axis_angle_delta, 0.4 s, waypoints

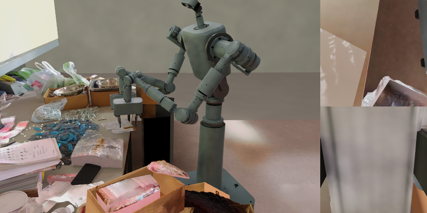R 515 -150 83, 0 1 -100, -100 -7 0, 57. L 526 19 127, -5 -35 -94, -99 15 0, 83. Base. Head -6 55. Camera 873 1602 821, -30 -89 -34, -95 32 0

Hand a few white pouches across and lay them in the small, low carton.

right position: -0.3 5.0 0.9; rotation: 0.01 0.02 -1.00 12.8; gripper: 4.5
left position: 0.7 -1.4 0.1; rotation: 0.94 -0.17 -0.31 0.5; gripper: 8.2
base: 0.0 0.0 0.0
